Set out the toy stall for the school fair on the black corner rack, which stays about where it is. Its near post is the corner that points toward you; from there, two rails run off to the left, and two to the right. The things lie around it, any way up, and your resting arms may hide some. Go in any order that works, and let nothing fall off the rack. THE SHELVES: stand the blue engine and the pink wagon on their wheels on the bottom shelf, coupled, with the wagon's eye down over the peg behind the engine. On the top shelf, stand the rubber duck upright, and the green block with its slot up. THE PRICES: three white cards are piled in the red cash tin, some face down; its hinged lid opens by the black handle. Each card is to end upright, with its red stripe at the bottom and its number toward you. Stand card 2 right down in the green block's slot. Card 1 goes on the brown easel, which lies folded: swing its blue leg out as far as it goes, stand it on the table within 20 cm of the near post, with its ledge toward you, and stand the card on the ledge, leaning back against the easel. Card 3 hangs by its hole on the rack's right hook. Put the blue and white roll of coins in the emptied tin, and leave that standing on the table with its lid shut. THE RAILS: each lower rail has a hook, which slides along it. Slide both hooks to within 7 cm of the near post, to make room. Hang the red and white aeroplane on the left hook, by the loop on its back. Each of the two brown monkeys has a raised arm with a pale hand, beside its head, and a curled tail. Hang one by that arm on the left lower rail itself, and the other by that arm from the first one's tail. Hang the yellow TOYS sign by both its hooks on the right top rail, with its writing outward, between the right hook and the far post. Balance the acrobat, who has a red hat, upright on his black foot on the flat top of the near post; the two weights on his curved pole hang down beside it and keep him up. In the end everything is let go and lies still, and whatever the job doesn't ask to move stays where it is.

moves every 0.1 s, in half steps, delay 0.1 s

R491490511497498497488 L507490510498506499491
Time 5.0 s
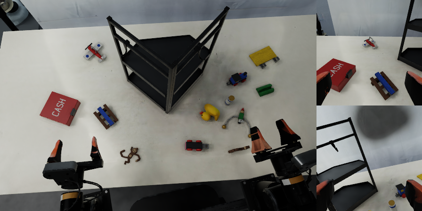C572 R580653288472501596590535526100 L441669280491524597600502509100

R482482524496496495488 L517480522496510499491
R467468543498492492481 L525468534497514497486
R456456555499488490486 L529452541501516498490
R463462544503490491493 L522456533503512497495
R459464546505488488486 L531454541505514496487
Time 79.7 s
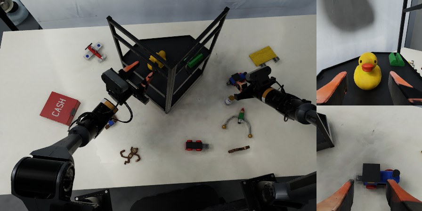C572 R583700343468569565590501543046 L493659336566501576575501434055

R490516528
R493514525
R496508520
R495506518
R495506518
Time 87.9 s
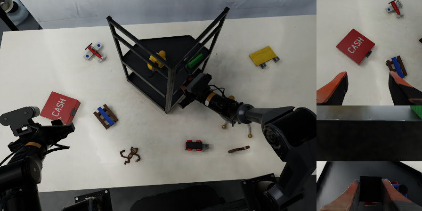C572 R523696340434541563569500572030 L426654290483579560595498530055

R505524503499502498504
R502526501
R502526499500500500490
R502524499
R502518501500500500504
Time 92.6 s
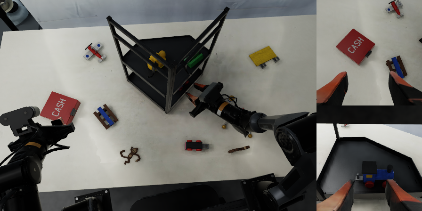C572 R533695332435541564570500572045 L426654290483579560595498530055

hold
R497504482497496484500
R491510463495494468500
R493518448491492455505
R492526438487492450505
R500526437485494450506
R503524434485492450500
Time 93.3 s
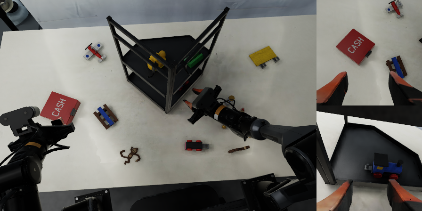C572 R531696323444559558563485576051 L426654290483579560595498530055

R507520433484490453500
R508516435484488453500
R508510437482488455506
R508508435480486456506
R512504434477484459505
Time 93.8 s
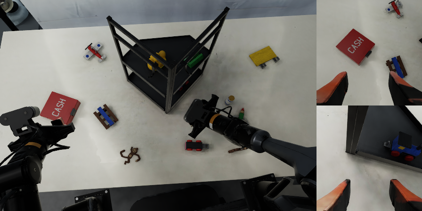C572 R533698309462580546548475584058 L426654290483579560595498530055

R513504433475482459500
R513502431472478462500
R514502429470478463500
R516500426471476465505
R516500426469476466505
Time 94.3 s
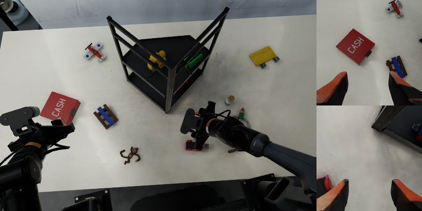C572 R537698297479594528528479594062 L426654290483579560595498530055

R517498432470476469505
R515498439473478473500
R513500446477482478500
R507500460483490484500
R505502467483492486500
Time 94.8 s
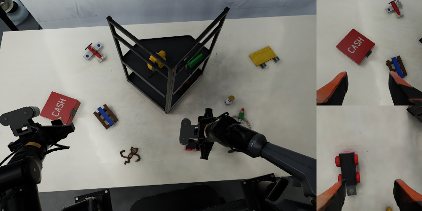C572 R540696288493599512513489599067 L426654290483579560595498530055

R503502470484492488500
R505504469484492488500
R505504467484492488500
R505504469484492488500
R505504469486492488500
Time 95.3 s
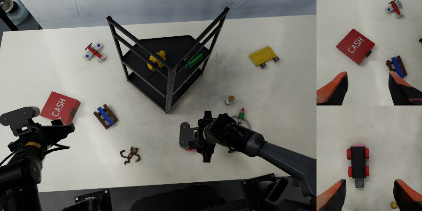C572 R541696284498600506507494600067 L426654290483579560595498530055

R504504472486494489500
R501504477489496491500
R499504484492498494500
R498504486493498496500
R498504488493500496500
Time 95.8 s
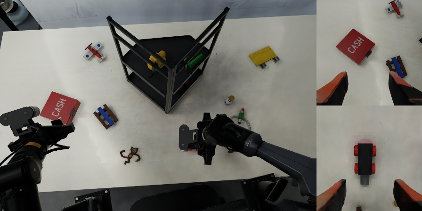C572 R542696282501600503504497600067 L426654290483579559595498530055

R498504488493500496500
R498502488495500497500
R500502492
hold
hold
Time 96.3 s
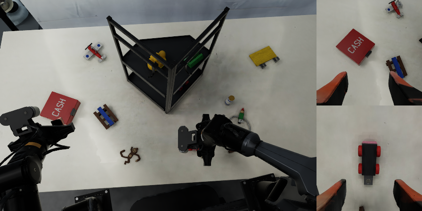C572 R541696281502600500504500600067 L426654290483579559595498530055

hold
R499522498
R499540496
R501540496
R499538498
R498534501
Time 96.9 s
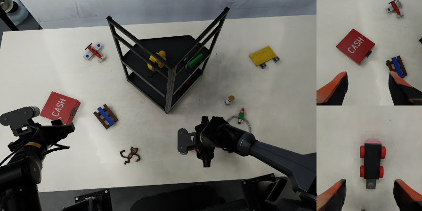C572 R542701280504600499503501600067 L426654290483579559595498530055

R499534502
R498530501
R498522501
R498518501
R501518502
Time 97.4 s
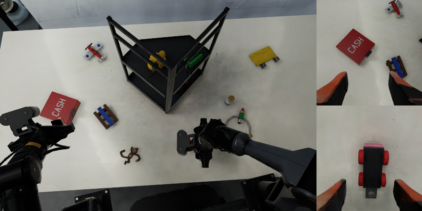C572 R542706280503600499503501600067 L426654290483579559595498530055

R501520502
R500522500
R500518500
R500510500
R500506500
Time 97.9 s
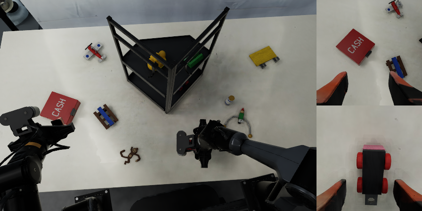C572 R542710280503600499504501600067 L426654290483579559595498530055

hold
hold
hold
hold
hold
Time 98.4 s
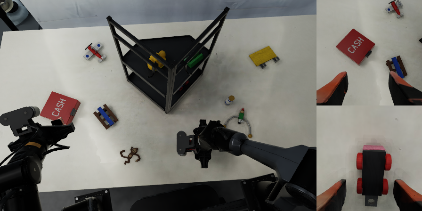C572 R542710280503600499504500600067 L426654290483579559595498530055

hold
R501500502499500498463
R501500502499500498463
R500498500500500500477
R499498502500500500493
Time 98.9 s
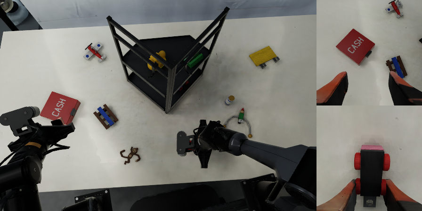C572 R542710280503600499504501600038 L426654290483579559595498530055

R499498502500500500493
R498498501500500500493
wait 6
R500484500 L530510503495504485500
R502470499 L561518507491506469500
R502472499 L554514507494506473500
R502454499 L567518507491506469500
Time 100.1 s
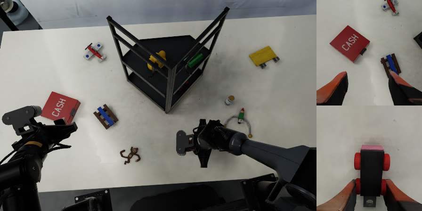C572 R541708280503600499504501600038 L431656290492581558595489528055

R500438500 L578518508489506464500
R502444499 L567514507491506469500
R498460509510498514490 L573514505490506466500
R493474519520496523490 L581516507489508462500
R495482518519496521490 L573512505490506467500
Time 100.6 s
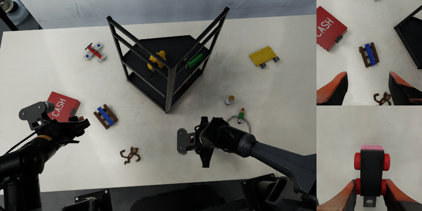C572 R541699280499600503503497600038 L444659292512585552592471526055

R491484526522496525490 L576510504488506466500
R490484528526494530490 L583512504485506463500
R493486525522496525490 L572508503488506468500
R491484526525496526490 L578508502486506467500
R489480526526496530490 L586508501485506463500
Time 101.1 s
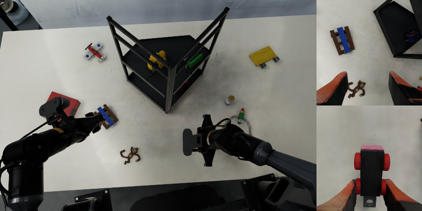C572 R539697284482597516502484599038 L457661293532584544584453527055

R490482524522496525490 L573506501486506469500
R487480525526498525490 L577504500485506465500
R487476527529498529490 L585504499483508463500
R490478524526498525490 L574502497484506469500
R488474524528498525490 L578500495482506468500
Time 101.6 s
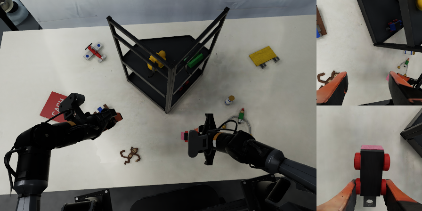C572 R536695288466589530503469595038 L472662294552578535573438530055

R487470525531500526490 L586500495481506464500
R490472522526500524490 L574500495482506468500
R487468520528500525490 L579498493481506466500
R487464520533498526490 L585496491479508465500
R489468518530498522490 L574498490481506470500
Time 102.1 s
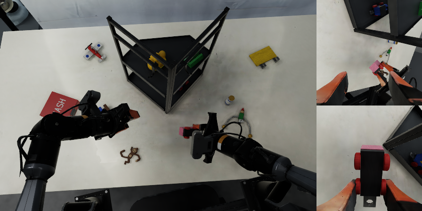C572 R535691291454577544509454589038 L486662295569568526559427535055

R489462518532500522490 L578496489478506467500
R486458517534502523490 L583494492477506465500
R490462516531502520490 L572496491481506470500
R492456515534504521490 L574494490480506468500
R494456514534504521490 L574492490481506470500
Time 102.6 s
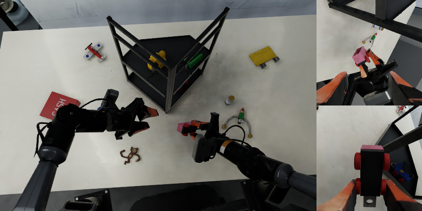C572 R532686294445561557515440579038 L501661295582555516545422544055

R495458512531504520490 L572494489481506470500
R497468511521504515490 L549496489486504481500
R499468511525504513490 L527498492493504490500
R500466508527504515490 L512500490496502495500
R500462508529504514490 L508502491
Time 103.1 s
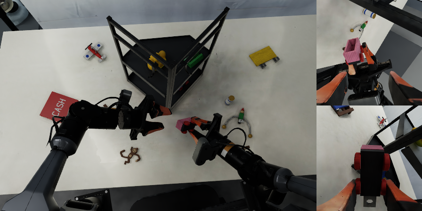C572 R531680295440544567523430567038 L509660295588547511536421549055

R500462508527504513490 L508502491
R502466506522504512490 L507502489
R504472505519504509490 L506502492
R506474505519504509490 L503502495
R503474503519504509490
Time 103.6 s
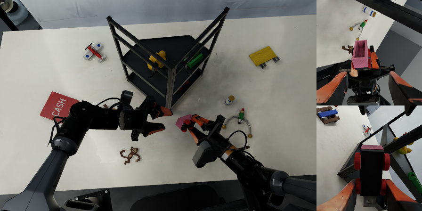C572 R530675296439530573530423557038 L510660294588546510535421550055

R505474503519504509490
R505480503514502506490
R505486503509502503490
R505492503
R505494503
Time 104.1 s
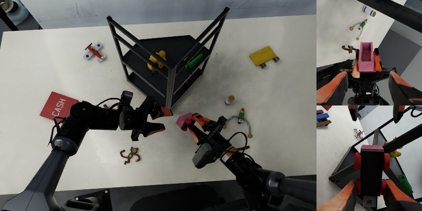C572 R530672296438523575533421551038 L510660294588546510535421550055

R505494503
R504494501
R504494501
R504498501
hold
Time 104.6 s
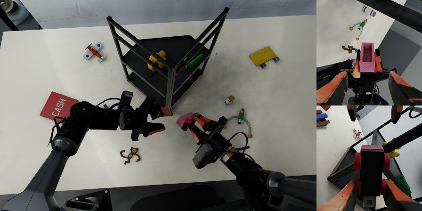C572 R530672296439522576533420550038 L510660294588546510535421550055

hold
hold
hold
L513506500
L528512502500502500500
L537518504
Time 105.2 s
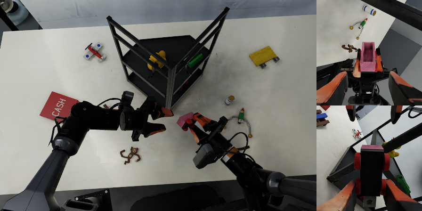C572 R530672296439522576533420550038 L512661293589545508536421550055

L536520510502500499500
L524514512
L520512511
L519512509
L519512509
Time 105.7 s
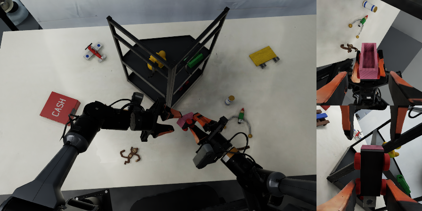C572 R530672296439522576533420550038 L518664294589545507536421549055

L516510510
L514508511
L514508511
L516508510
L516506510
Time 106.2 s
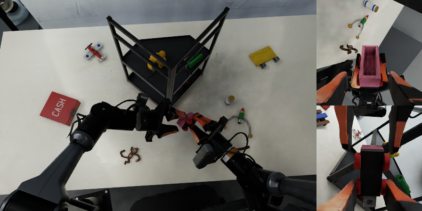C572 R530672296439522576533420550038 L521666294589545507536421550055

L509502510
L505500509
L501498510
L500498508
L500498508
L500498508
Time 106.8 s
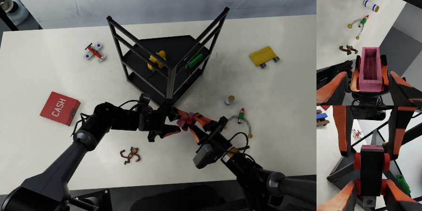C572 R530672296439522576533420550038 L522667294589545507536421550055

L500498508
L500496506
L501496504
hold
hold
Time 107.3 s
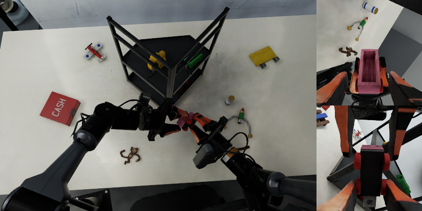C572 R530672296439522576533420550038 L522667295589545509536421549055

hold
hold
L500500500500500500465
L500500500500500500465
L500500500500500500480
L500500500500500500494
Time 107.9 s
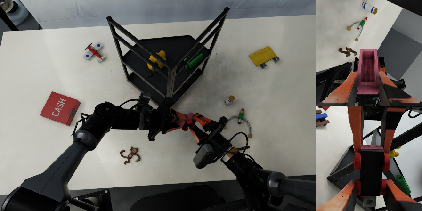C572 R530672296439522576533420550038 L522667295589545509536421549027

L500500500500500500494
L500500500500500500494
L500500500500500500504
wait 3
R498500501500500500522
R498500501500500500522
R500500500500500500514
hold
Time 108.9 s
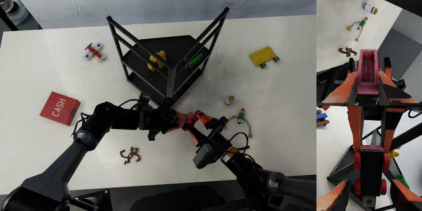C572 R530672296439522576533420550059 L522667295589545509536421549027

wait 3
R506498492
R514496483
R525492472
R532490467
R530496474
R527500477
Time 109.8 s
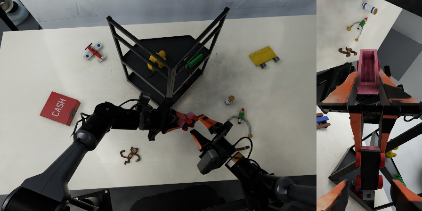C572 R534669292438520576534420549059 L522667295589545509536421549027

R521500481
R520500482
R518502484
R516502485
R516502485
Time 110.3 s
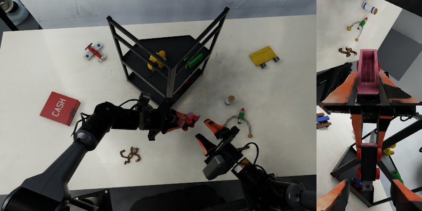C572 R537668288438520576534420549059 L522667295589545509536421549027

R516502485
R516504489
R510506493
R505506496
R503506497
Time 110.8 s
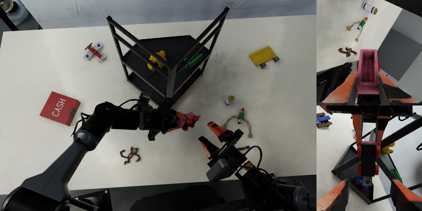C572 R539668287439520576534420549059 L522667295589545509536421549027

R504504499
R504504499
R503504497
hold
hold
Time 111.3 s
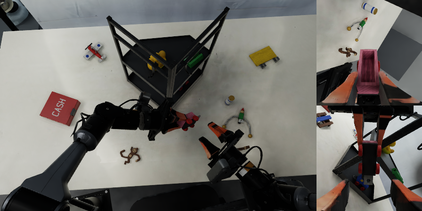C572 R539669286439521576534420549059 L522667295589545509536421549027

hold
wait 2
R500512506489500493500 L489508497509500508500
R502524512481500485500 L477514494517500516500
R508538512472496477496 L465524494527502527500
R509544508469492474500 L457530496533502534500
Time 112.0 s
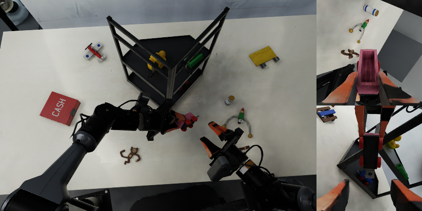C572 R541673288442533574529423557057 L520668295586550511541420544027

R515548502466490470495 L454532499536502537500
R520548498466488469500 L451532504539502539500
R527544494467488468500 L448530509539502539500
R533542492467490468500 L447530512539502539500
R539536490467492468495 L448528514538500537500
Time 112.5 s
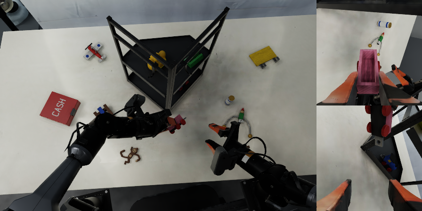C572 R546683287447562559511436576053 L512674294572566521562425522027

R541532492467492466495 L446528516538500537500
R545528491467492466500 L445526519539500534500
R551526489467492466500 L446524520539502534500
R555524488464494465500 L447524524541502534500
R559522487464494465500 L448522528541504534500
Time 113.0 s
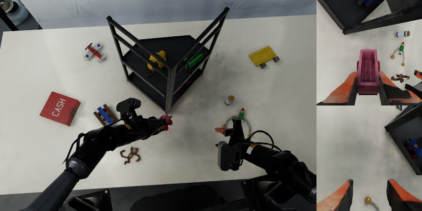C572 R555688284460583540495455589048 L502680296556575536579439502027

R562520485464494463495 L454518535543504533500
R566520482462494465495 L458516540545504530500
R567516480462494465500 L466512548546506528500
R569514479462494465500 L474510552547510525500
R574512474462494465500 L484510557549514523500
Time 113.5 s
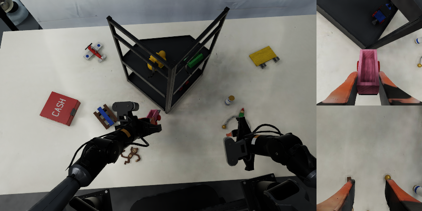C572 R567692280480597515484482597043 L495685302543573553590460483027

R577510471462494465500 L493514559548516521500
R554506480472496475500 L499512561547522517500
R532504488483496486500 L508510560546526515500
R514502498494498493500 L515508558543530510500
R509500502 L519506555542532508500
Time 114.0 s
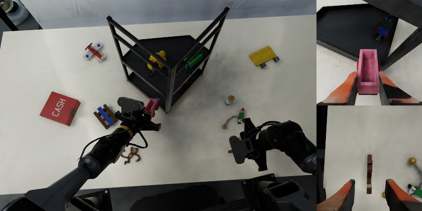C572 R576693277494600499480499598043 L495690313543562565589480460027

R507500502 L521506550539534503500
R507500502 L527504542538536501500
R505500503 L521498529527528500500
R503500503 L525494526527526498500
L523492527524524497500
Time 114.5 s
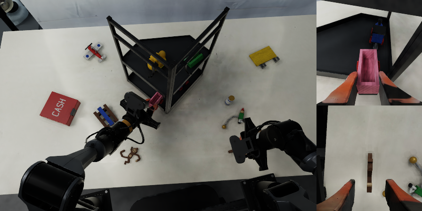C572 R577693277495600499479500598043 L499695320555553565579493439027

L522492525524524495500
L517488516519518494500
L516488512517516493500
L514490512515514493500
L514492512513514496500
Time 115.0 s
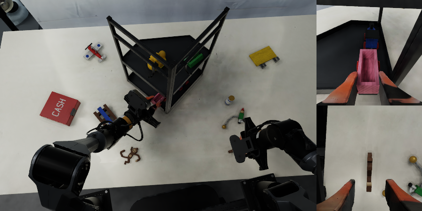C572 R577693277495600499480500598043 L502697322563547562571498430027

L514492512513514496500
L514492512515514495500
L511490509513510494500
L506486507508506493500
L504484505507504494500
